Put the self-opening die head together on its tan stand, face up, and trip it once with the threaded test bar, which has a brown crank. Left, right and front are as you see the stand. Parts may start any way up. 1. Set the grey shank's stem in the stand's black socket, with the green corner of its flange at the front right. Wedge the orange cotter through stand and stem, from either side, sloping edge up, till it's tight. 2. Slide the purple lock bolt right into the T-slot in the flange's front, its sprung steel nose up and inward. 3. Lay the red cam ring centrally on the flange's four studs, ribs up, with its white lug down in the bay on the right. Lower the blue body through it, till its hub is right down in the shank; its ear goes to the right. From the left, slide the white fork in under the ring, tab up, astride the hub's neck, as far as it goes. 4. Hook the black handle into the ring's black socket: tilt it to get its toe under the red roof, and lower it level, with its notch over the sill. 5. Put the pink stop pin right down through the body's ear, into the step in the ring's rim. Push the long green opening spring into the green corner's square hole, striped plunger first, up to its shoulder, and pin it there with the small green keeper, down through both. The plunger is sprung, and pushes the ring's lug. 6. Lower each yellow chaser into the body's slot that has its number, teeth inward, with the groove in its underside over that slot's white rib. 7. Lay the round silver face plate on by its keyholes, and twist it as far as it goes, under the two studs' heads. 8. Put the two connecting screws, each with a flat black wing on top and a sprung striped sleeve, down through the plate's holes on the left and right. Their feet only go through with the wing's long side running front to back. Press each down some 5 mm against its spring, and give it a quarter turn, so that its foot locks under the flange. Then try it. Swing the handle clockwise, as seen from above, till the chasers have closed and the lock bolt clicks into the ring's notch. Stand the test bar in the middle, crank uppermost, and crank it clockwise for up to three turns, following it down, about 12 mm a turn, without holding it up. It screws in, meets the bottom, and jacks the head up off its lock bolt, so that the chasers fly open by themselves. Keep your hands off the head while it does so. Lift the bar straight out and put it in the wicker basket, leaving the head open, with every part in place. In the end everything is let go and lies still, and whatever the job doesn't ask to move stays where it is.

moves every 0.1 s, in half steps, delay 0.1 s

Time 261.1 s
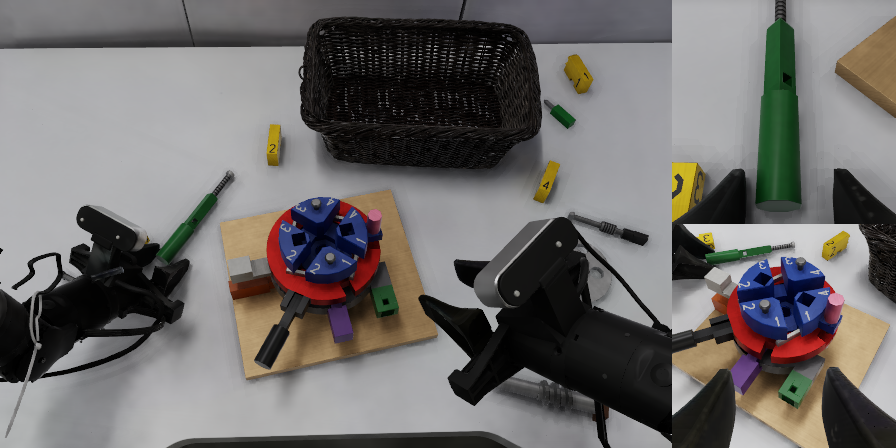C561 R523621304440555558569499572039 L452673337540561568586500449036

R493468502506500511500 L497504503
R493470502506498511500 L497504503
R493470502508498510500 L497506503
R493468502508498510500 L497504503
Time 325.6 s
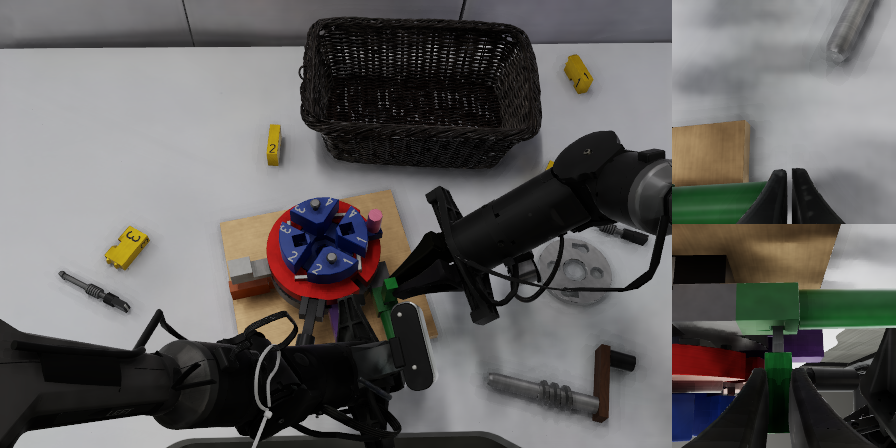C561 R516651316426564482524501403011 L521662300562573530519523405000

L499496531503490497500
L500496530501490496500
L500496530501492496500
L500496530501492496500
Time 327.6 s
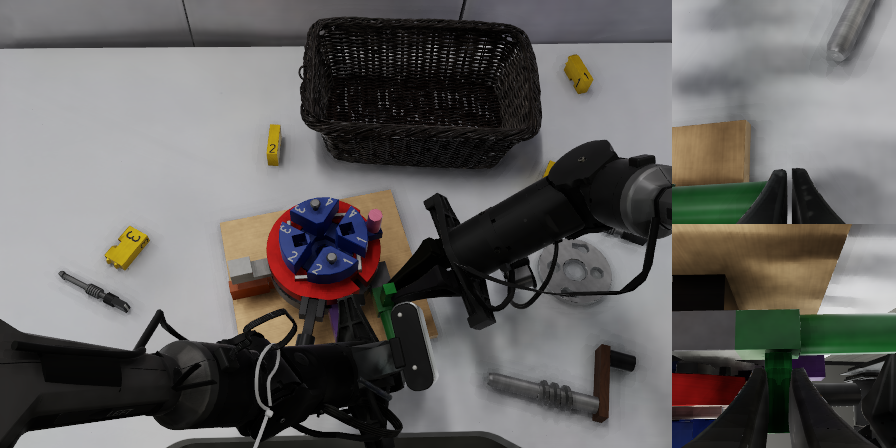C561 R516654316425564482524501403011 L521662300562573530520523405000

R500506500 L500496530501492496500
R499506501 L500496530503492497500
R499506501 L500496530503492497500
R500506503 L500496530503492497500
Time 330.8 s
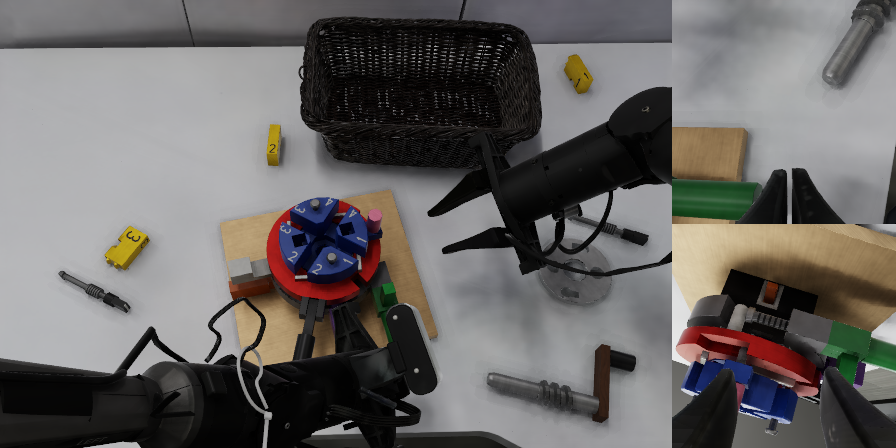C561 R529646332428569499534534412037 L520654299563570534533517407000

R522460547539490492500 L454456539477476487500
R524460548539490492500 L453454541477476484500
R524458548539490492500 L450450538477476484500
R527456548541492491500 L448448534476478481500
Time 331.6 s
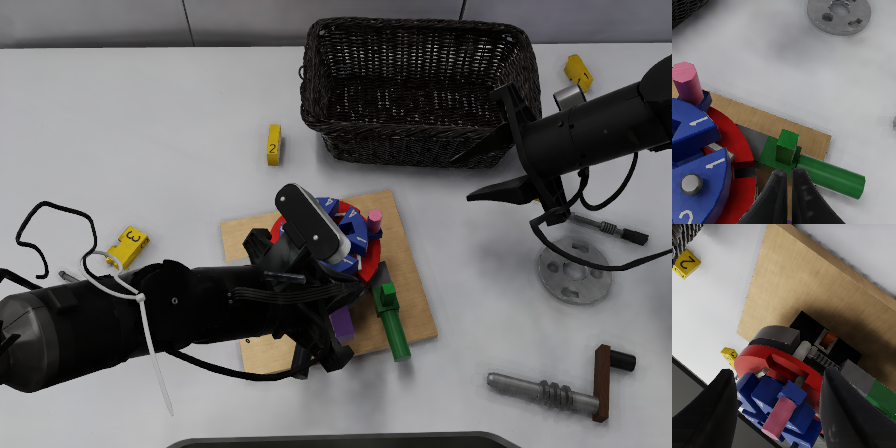C561 R535639345432572516546558433037 L503636312566565538557490418000

R531448547542490487500 L436450515481480480500
R531446547543492485500 L434452510479480478500
R531446544540492485500 L437456507479480478500
R534448546542492484500 L435458500478480477500
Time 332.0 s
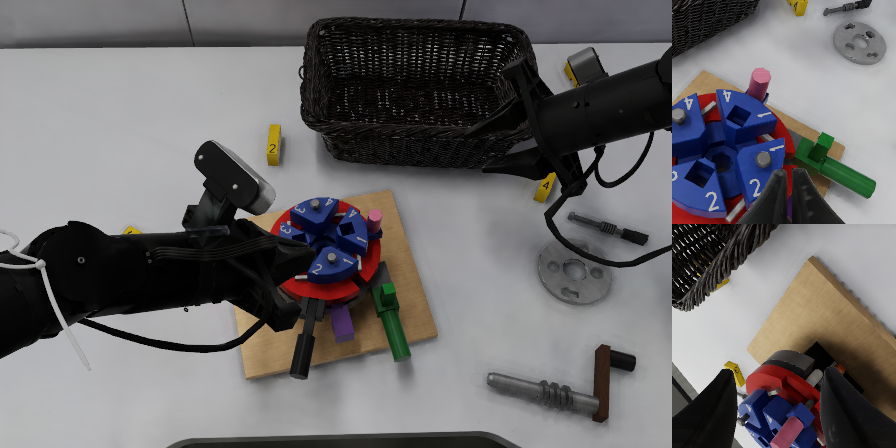C561 R540634352436572525554567448037 L491626316568560541565476428000

R538448550543490482500 L430460496476478476500
R535454545539492484500 L442468493478482477500
R541458550540490480500 L441474487475482477500
R547462556544488475500 L435476482472478475500
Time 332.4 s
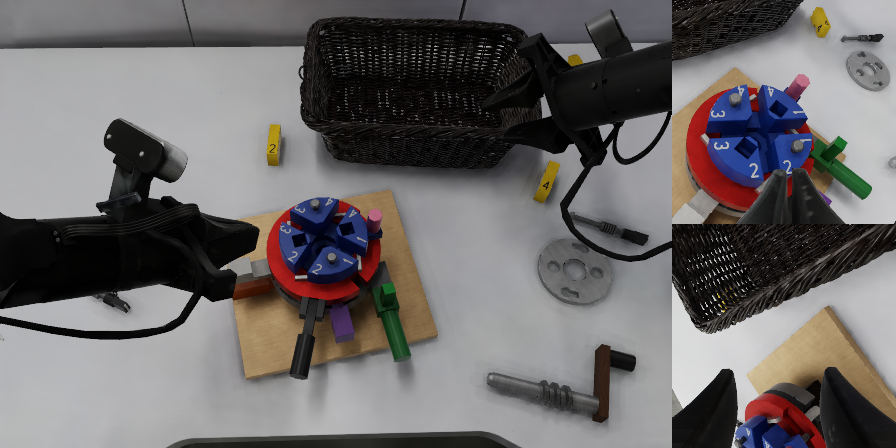C561 R544631357439572534561570462037 L480621316569557544570464438000

R538468545534492480500 L455484484478484480500
R544478550534492477500 L459484482478484477500
R551484557535490473500 L458484478477484474500
R563492568539488465500 L455482478479482473500
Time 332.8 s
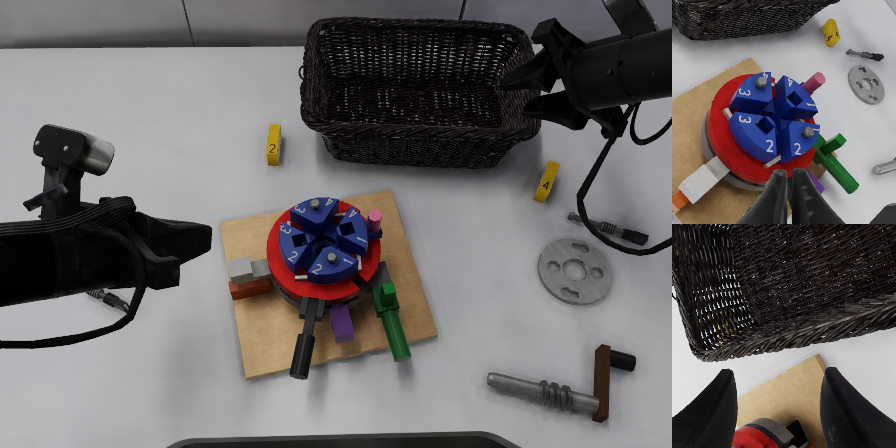C561 R551630366446572543572567480037 L470619314569555547572448454000

R570498571539486463500 L463480475482484473500
R554494554530490473500 L481484483486490479500
R552500550528490472500 L489486485491492483500
R558506552528490469500 L492486488492494485500
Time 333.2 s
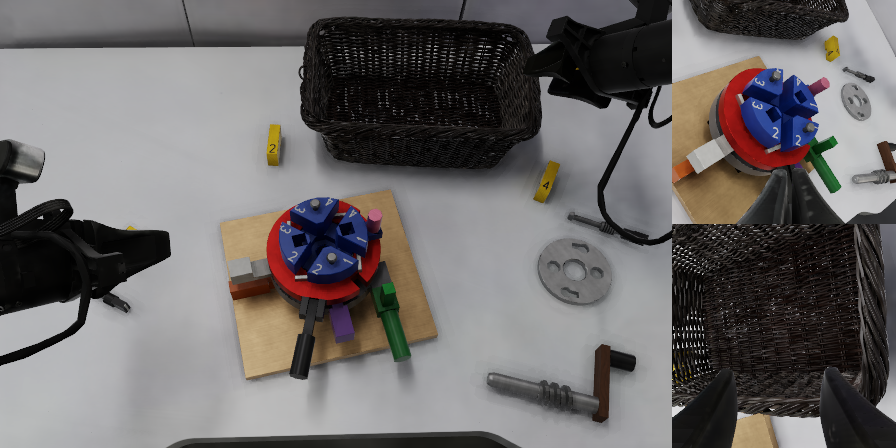C561 R559633373452573549581558492037 L465617312570552548570439463000

R552504550525492472500 L494488489494494486500
R558512549524492470500 L498490493495498488500
R561516549524490468500 L504490496497500492500
R559516548521490468500 L506492497498502493500
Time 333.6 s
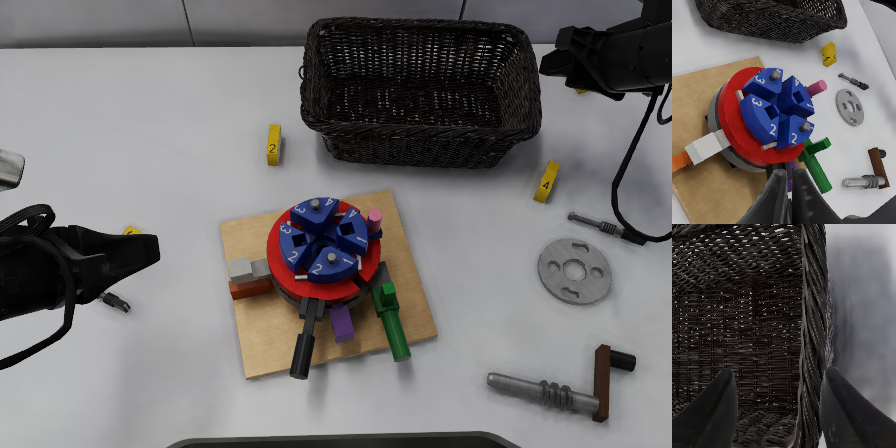C561 R566639380459574554588547503037 L463616311571551549569436467000

R563520549521488465500 L506492497500502494500
R566522549521488465500 L506492497
R562518545520488466500 L507492498
R563520544520488466500 L507494498
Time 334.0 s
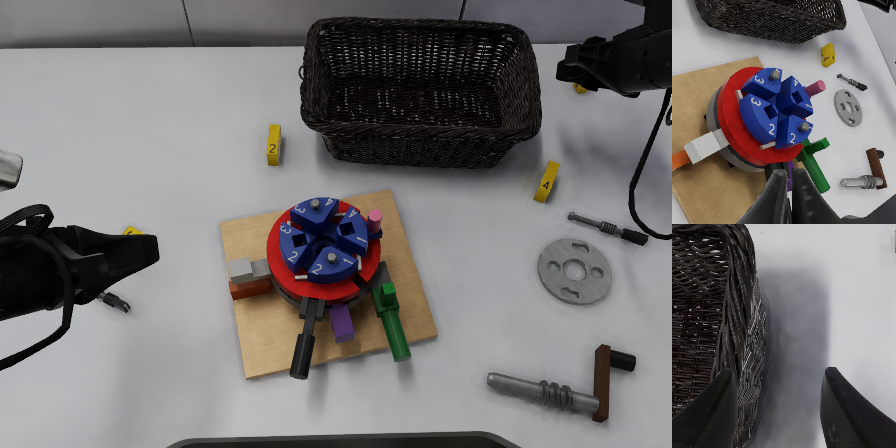C561 R577648387469576556595529513037 L463616311571550549569436467000

R563518541520488466500 L507494498
R560514538518490468500 L506494500
R553508534516492471500 L506492500
R544500529514492475500 L507492498
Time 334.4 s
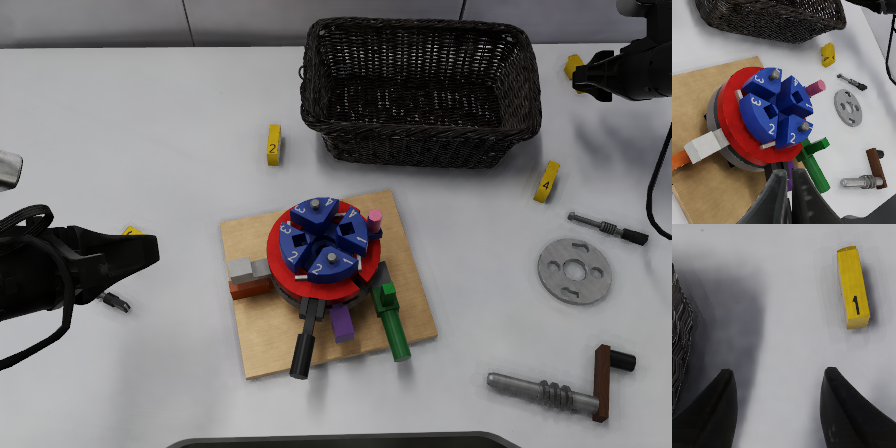C561 R584655390475577558597516520037 L463616311571551549569436467000

R538494526513492480500 L507492498
R534492522513494482500 L507492498
R528486520511496485500 L506492500
R524484519511498488500 L506494500
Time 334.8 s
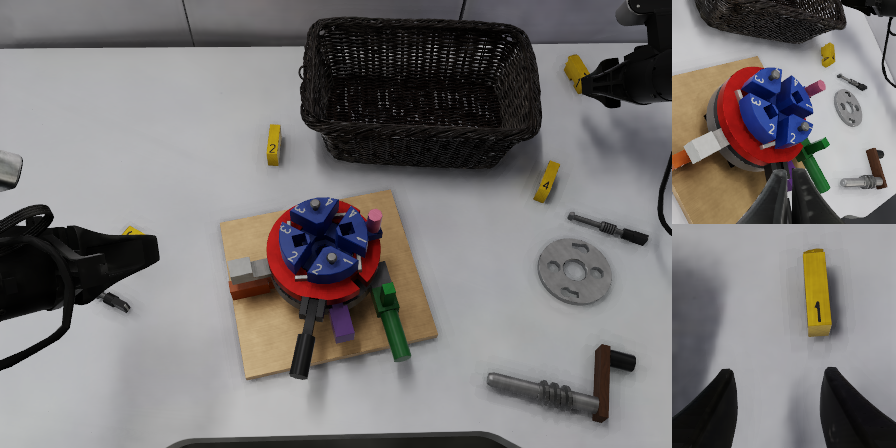C561 R588658392479578559597508525037 L464616310571550549569436467000

R522482517509498490500 L504494498
R522482517509498490500 L504494498
R524482519509498490500 L504496498
R524482519511498488500 L504496498
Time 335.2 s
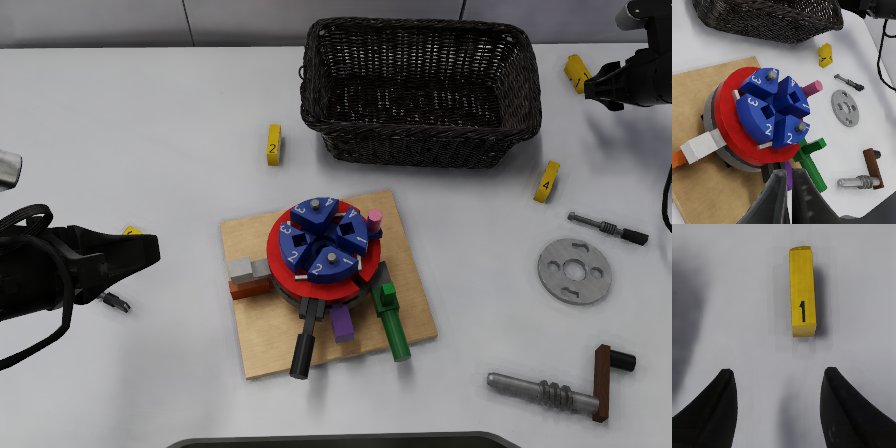C561 R589660393480578560596504526037 L464616310571550549568435467000

R521480516509500490500 L504496498
R515476513510500492500 L504496498
R512474511508500494500 L504496498
R511474512507500495500 L504496498
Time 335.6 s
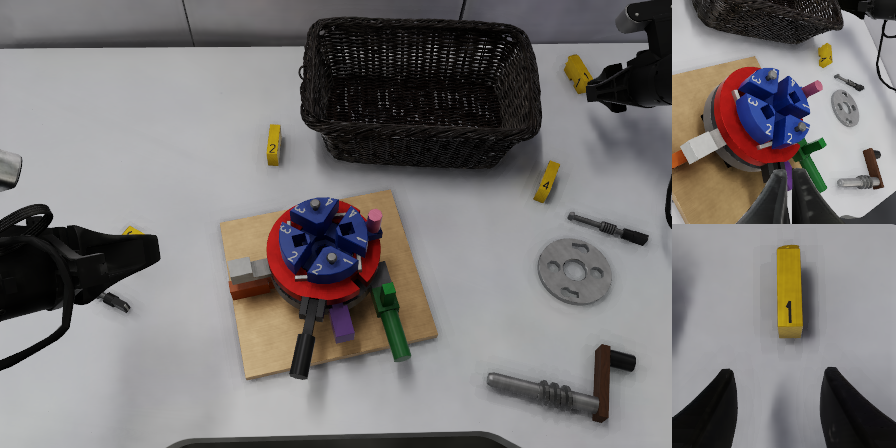C561 R591661394482578560596501528037 L464616310571550549568435467000

R509474511507502495500 L503496500
R509474511507502498500
R509474511507502498500
R509472511507502498500
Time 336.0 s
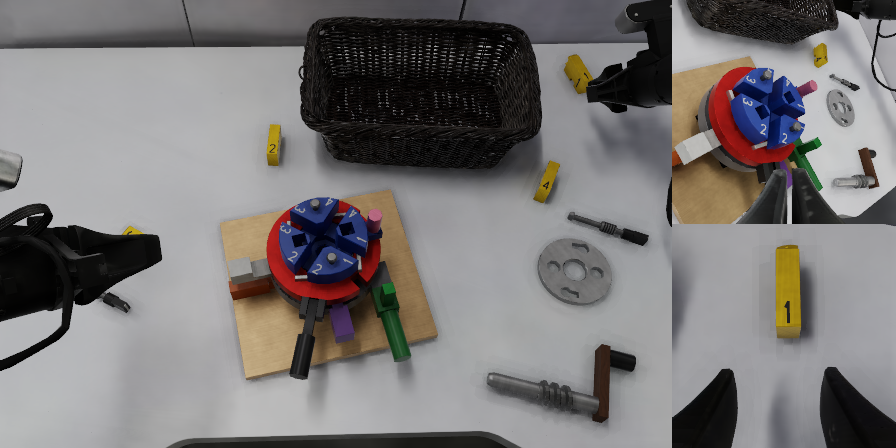C561 R591661394482578560596501528037 L464616310572549549567434466000

R509472511507502498500
R509474511507502498500
R509474511507502498500
R509474511507502498500
R509472511507502498500
R503486527507502498493
R496502540508502500493
R495506536506502500500
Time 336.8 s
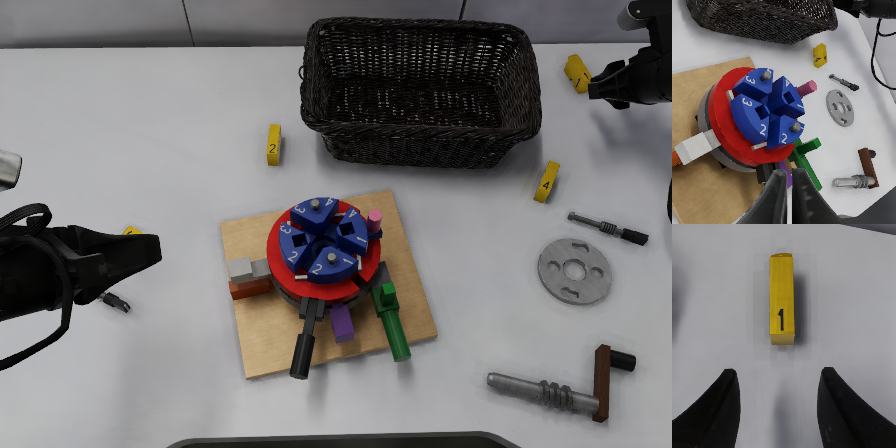C561 R592662397483577561596500527031 L464615310572549549567434466000

R496510531
R492504533506502500500
R492502533507502498500
R494498527507502498500
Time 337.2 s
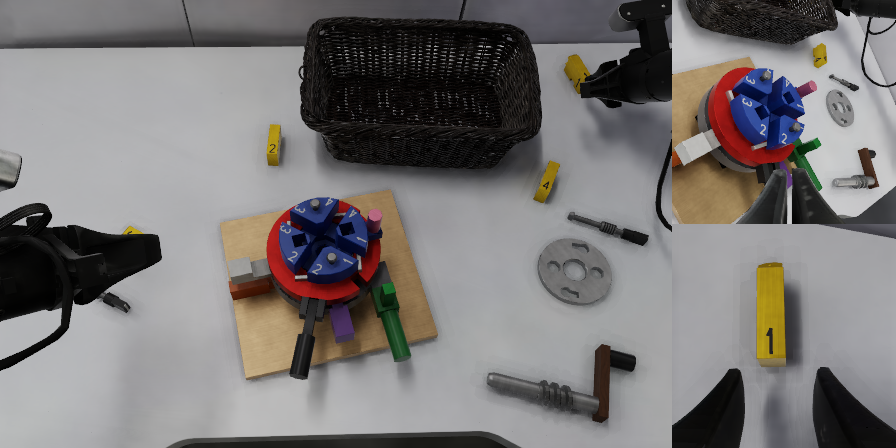C561 R591666400483577562596501526031 L464615310572549549567434466000

R496496523506500497500
R497494521
R494492522
R494494522
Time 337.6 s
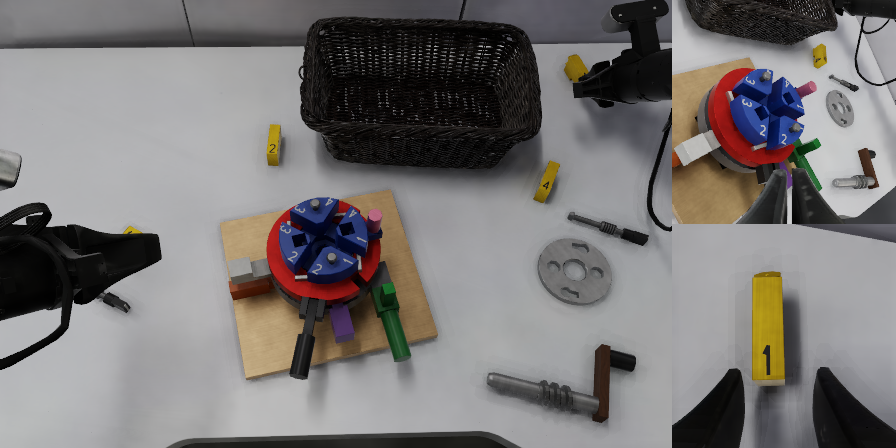C561 R591668403483577562597500526031 L464615310572549549567434466000

R493494520
R495492517
R496486513
R496484510
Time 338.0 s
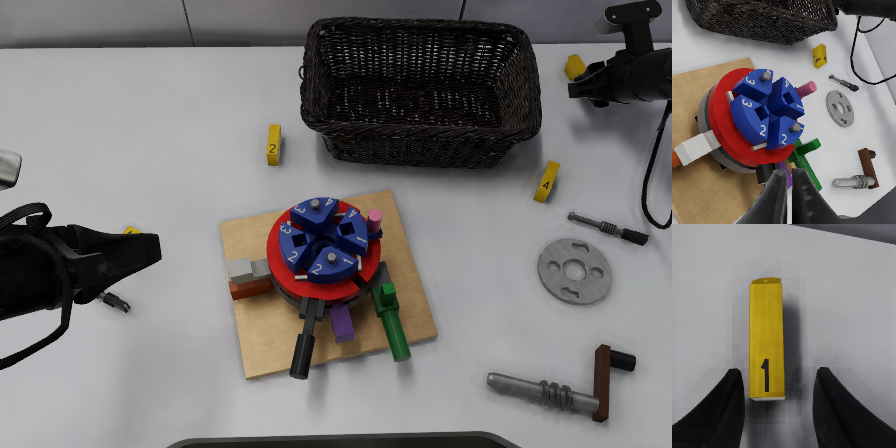C561 R591670404483577562597500526031 L464615310572549549567434466000

R496482510
R495482509
R495480509
R496480507
R496482507
R496482507
R496480507
R496480507
R496482507
R498480509
R496480507
R493480507
R490482508
R490482508
R492482506
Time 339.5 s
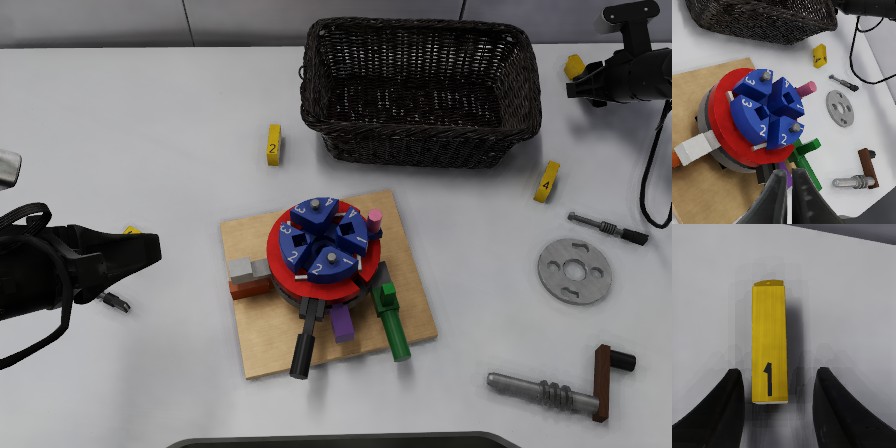C561 R590670404483577562596500526031 L464615310572549549567434466000

R495482506
R497482506
R497482506
R497482506
R497482506
R499484504
R499484504
R499482504
R497484506
R499484504
R499484504
R499484504
R497482506503500500469
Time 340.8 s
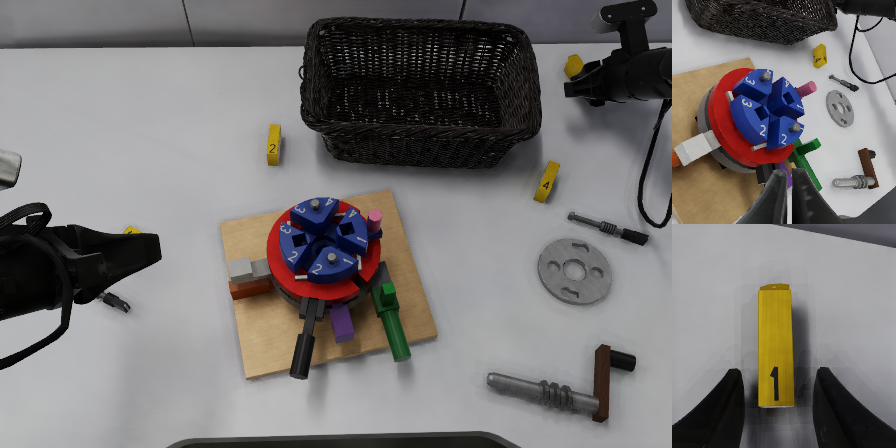C561 R589670404483577562596500526031 L464615310572549549567434466000

R497484506501500499469
R499484504501500499483
R499484504503498500487
R497484503503498500487
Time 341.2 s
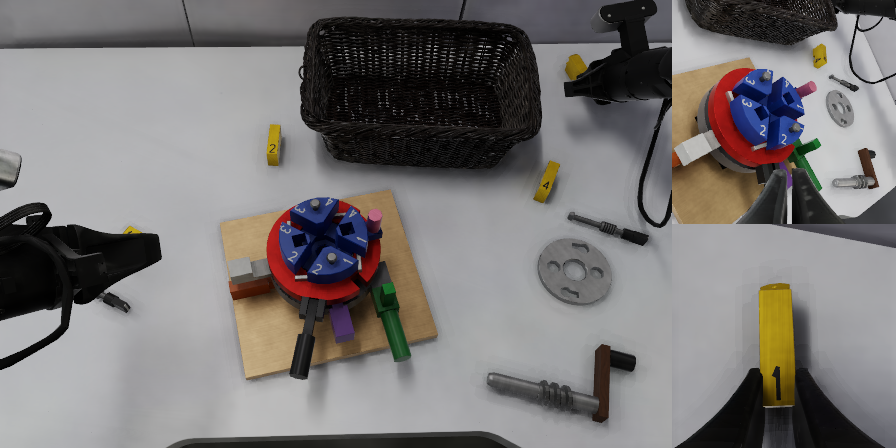C561 R590670405484577562597499526014 L464615310572549549567434466000

R496484504503498500487
R497472503
R497460503
R489432501
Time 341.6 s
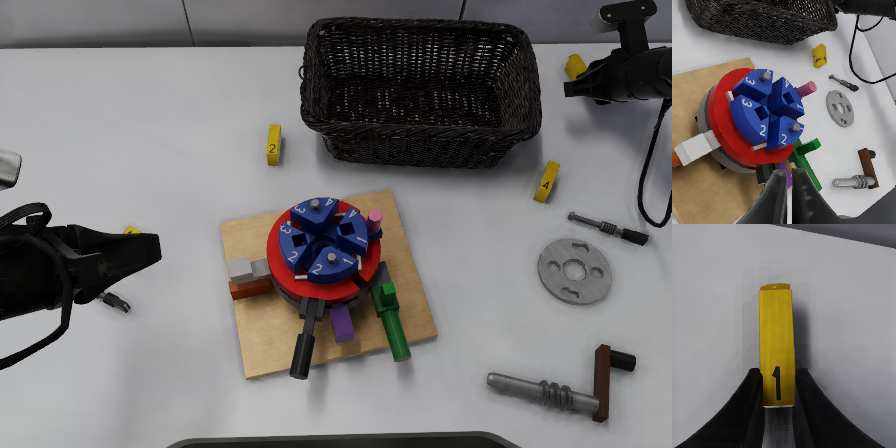C561 R589670404484577562596500526014 L464615310572549549567434466000

R484404499504496501490
R459376495510492501490
R437364489514488499490
R415362480517484499490
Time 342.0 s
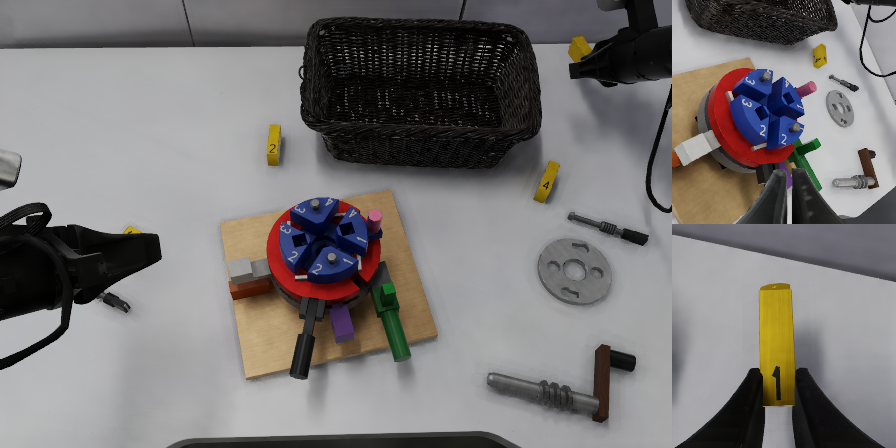C561 R585655404482575564596498529014 L464615310572549549567434466000

R404372470514482499490
R396392454510480501490
R390404446507478501490
R399428444504480501490
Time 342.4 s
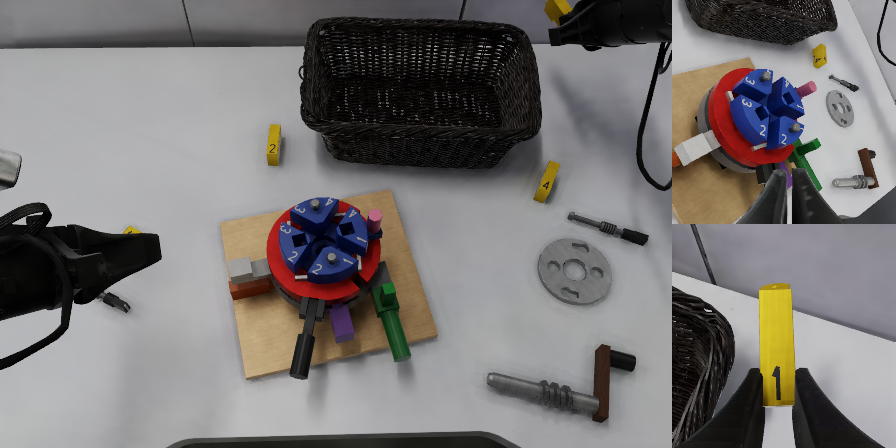C561 R569636399475570567592496539014 L464615310572549549567434466000

R409448445503482500490
R422460446503484500490
R446472459501488501490
R447474460503488500490
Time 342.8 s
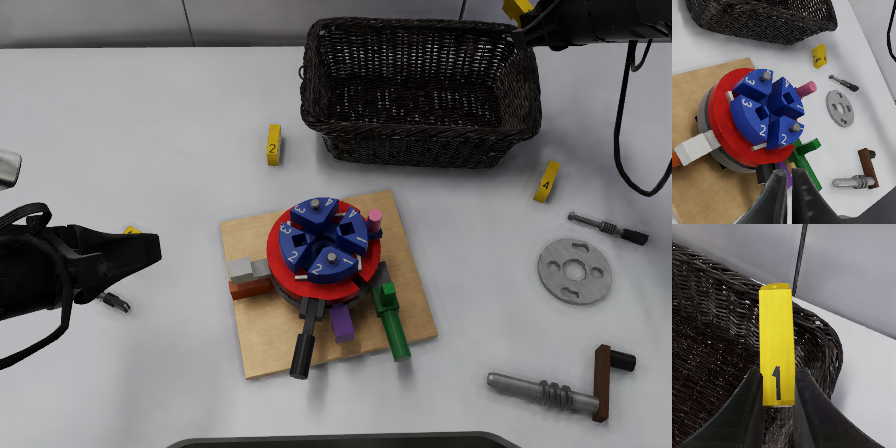C561 R555631390468570564588496548014 L464615310572549549567434466000

R443474456501488501490
R432474447501486501490
R444474458503488500490
R447478455503488500490
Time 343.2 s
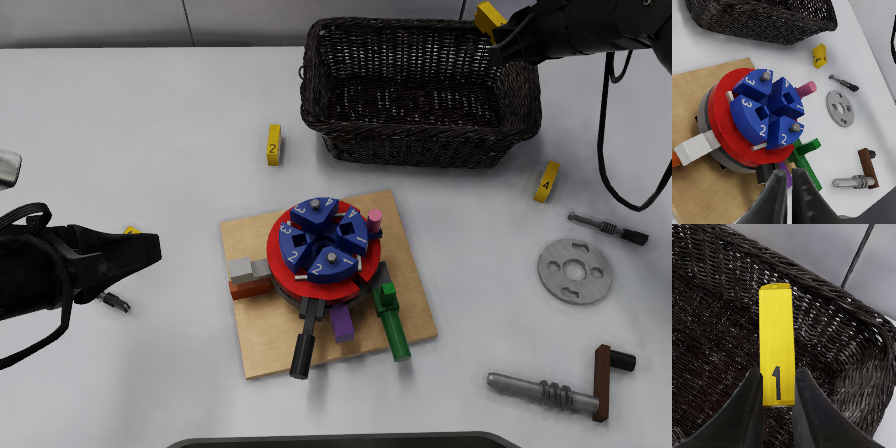C561 R546629383464571561584496554014 L464615310572549549567434466000

R446482449501488501490
R440484441500486500490
R451484453501488501490
R452486449501488501490
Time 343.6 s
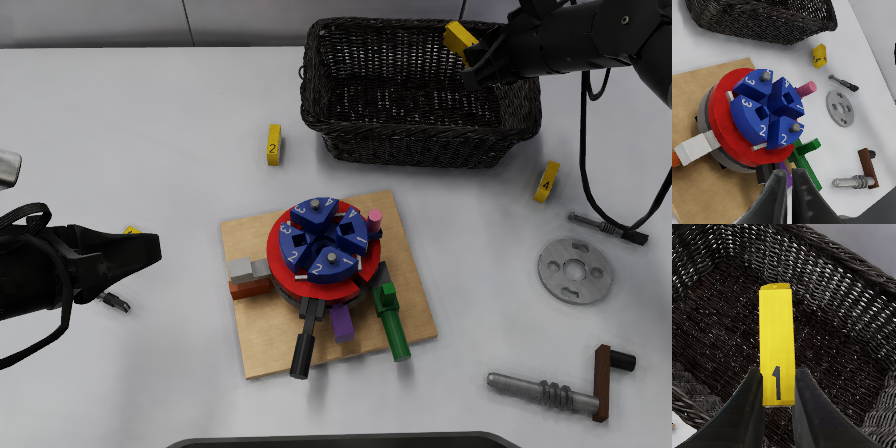C561 R537628374459572557579497561014 L464615310572549549567434466000

R452490443501488499490
R446490435500486500490
R455488448501488501490
R460492445501488501490
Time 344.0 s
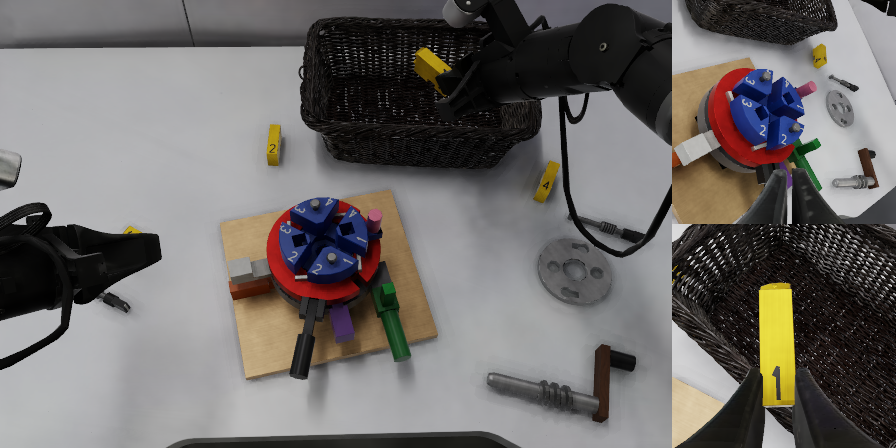C561 R529628364456573552574498567014 L464615310572549549567434466000

R461494438501488501490
R454494429500486500490
R462492444500488500490
R466494442501488501490
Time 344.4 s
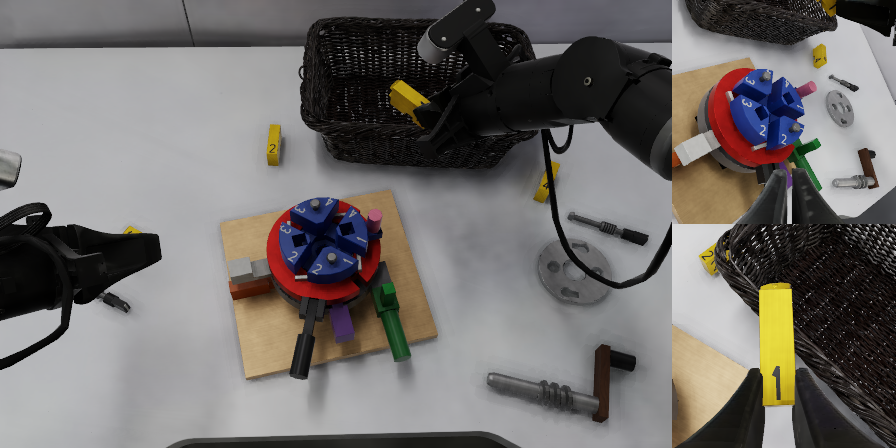C561 R522629354452574547569498573014 L464615310572549549567434466000

R468498434500486500490
R465500422500484500490
R470496438500488500490
R473498438500488500490
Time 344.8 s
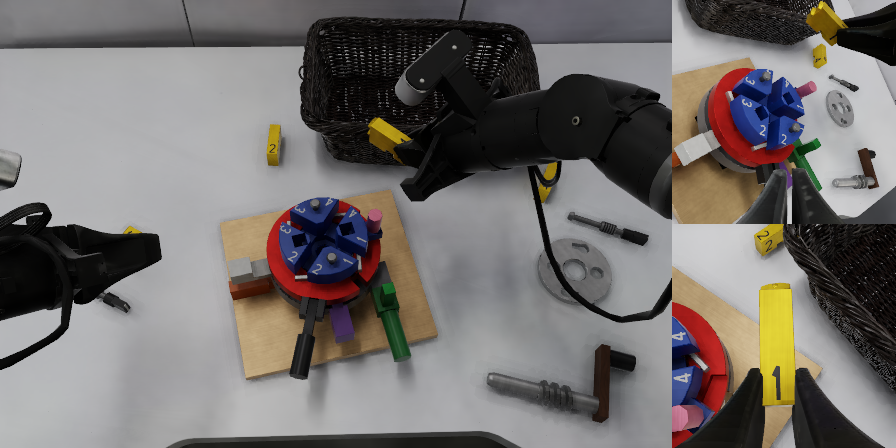C561 R517630343449576542563499578014 L464615310572549549567434466000

R475500432500486500490
R476504425500484500490
R479508427500484500490
R481506437501488501490
